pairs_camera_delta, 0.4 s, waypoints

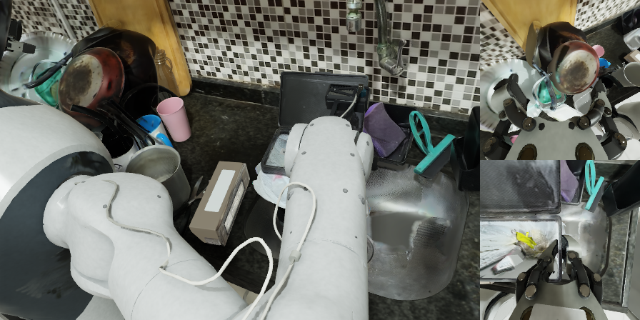R 212 1 772, 39 1 92, 91 13 -39, 6. L -529 -300 1059, 77 -2 64, 57 49 -66, 121. Camera 731, -21 -70 -68

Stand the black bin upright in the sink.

R: position x=+33 y=+51 z=+30 rotation rx=+1.8 ry=+6.4 rz=+6.8 grip=-6
